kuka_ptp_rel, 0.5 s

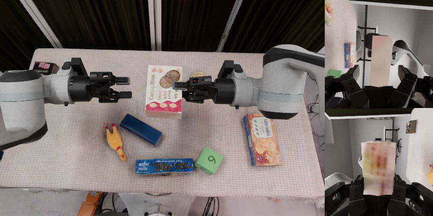R joints -40 17 35 -134 79 94 -101, 471 -39 276, -3 100 -1, -1 -1 -100, 44. L joints -5 11 20 -138 -83 85 9, 469 109 272, 10 -99 -5, 8 -4 100, 72. Camera 181 -4 868, 36 1 -93, 6 -100 1

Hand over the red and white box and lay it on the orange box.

R: PTP_REL {A1 -3.46, A2 -0.84, A3 -4.98, A4 -0.37, A5 -7.62, A6 -0.98, A7 -1.45}
R: GRIP(43.4)
L: PTP_REL {A1 0.32, A2 -0.69, A3 1.43, A4 2.68, A5 4.63, A6 6.88, A7 -13.48}
L: GRIP(54.6)
